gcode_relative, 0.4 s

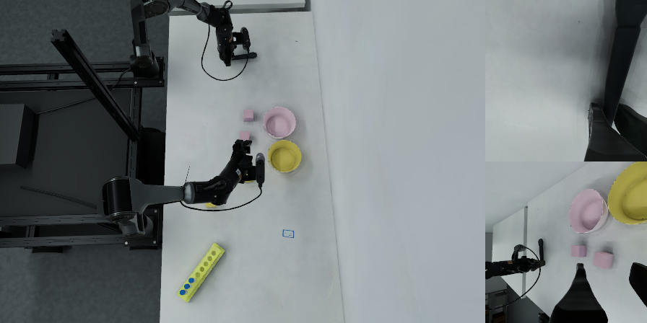R 361 -94 181, 37 72 -59, 3 -64 -76, 48. L 296 344 12, 3 0 -100, 10 -99 0, 19. Camera 331 -473 1297, 1 29 -96, 100 -3 0

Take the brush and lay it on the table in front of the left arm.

T1 G91 G1 X0.0 Y0.0 Z0.0 A0.0 B0.0 C0.0 S47.9
T2 G91 G1 X1.1 Y-1.8 Z3.1 A0.0 B-0.2 C-0.2 S45.1
